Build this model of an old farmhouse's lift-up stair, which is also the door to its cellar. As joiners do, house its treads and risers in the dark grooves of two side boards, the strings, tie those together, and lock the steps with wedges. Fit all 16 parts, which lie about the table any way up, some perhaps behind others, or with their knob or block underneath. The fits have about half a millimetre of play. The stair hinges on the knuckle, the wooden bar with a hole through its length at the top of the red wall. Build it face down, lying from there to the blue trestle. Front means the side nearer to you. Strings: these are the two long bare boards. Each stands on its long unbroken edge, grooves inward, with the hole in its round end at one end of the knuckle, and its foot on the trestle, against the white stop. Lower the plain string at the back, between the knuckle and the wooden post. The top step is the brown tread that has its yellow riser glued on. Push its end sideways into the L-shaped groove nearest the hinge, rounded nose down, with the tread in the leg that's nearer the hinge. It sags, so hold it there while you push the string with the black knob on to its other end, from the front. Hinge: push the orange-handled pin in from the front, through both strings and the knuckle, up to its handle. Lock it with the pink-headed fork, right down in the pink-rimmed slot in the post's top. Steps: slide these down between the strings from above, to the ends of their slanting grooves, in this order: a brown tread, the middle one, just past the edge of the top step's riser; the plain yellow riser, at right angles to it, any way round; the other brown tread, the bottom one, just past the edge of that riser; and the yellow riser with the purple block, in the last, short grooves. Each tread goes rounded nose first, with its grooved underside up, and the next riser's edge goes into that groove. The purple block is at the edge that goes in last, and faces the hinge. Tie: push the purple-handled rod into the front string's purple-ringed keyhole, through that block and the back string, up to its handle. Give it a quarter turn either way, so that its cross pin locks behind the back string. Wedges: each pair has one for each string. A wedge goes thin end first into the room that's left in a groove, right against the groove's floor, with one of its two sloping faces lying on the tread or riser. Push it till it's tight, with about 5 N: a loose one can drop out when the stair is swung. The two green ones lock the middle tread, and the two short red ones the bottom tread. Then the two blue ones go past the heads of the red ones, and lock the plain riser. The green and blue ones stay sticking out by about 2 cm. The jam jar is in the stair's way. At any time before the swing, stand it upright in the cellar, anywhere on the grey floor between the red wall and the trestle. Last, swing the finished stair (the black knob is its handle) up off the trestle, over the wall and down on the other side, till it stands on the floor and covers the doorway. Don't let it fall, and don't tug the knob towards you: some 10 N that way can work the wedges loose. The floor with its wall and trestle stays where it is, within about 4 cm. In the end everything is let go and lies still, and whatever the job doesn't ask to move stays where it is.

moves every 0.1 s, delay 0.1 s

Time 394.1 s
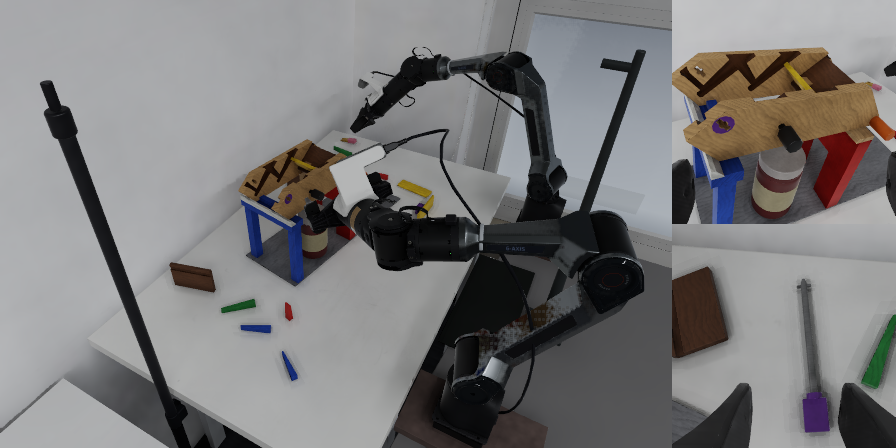C539 R514665555434575506528517595039 L501628418463528589588479543088

R502482505505501502500 L499502501
R502482505505501502500 L499502501
R502482505505501503500 L499502501
R503483505505501502500
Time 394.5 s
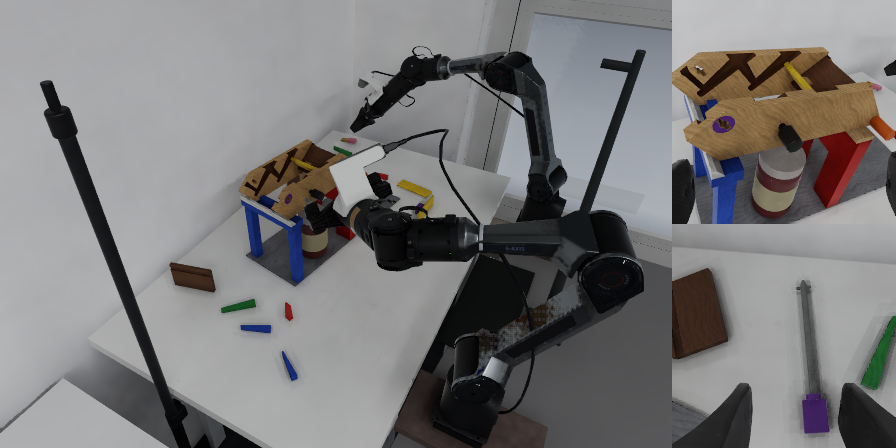C539 R514665555434575506528517595039 L501628418463528589587478543088

R503483505505500502500
R502483504505500502500
R503483504505500502500
R503483504505500502500
R503483504505500502500
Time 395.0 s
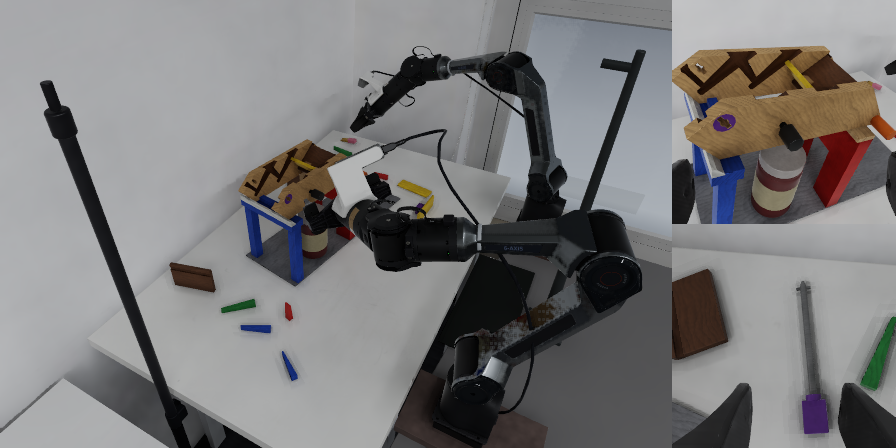C539 R514665555434575506528517595039 L500628418463528589587478543088

R503483504505500502500
R503483504505500502500
R502485504505500502500
R502490503504500501500
